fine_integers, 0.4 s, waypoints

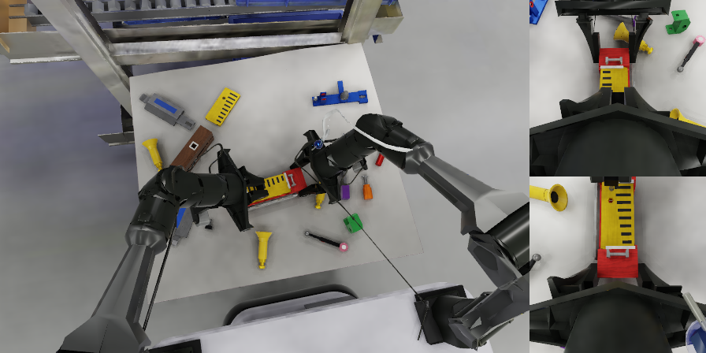R 341 -38 22, -6 55 -84, 99 11 0, 50. L 324 59 79, 8 -67 -74, -99 -11 -1, 14. Camera 161 84 750, 27 -6 -96, -19 -98 1
34100,-3759,2191,-17790,-19749,-5266,4985,32439,5862,7925,18934,-17071,7457,1442

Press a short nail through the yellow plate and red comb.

34098,-3760,2190,-17788,-19751,-5264,750,32224,5824,6689,19011,-16910,7330,0
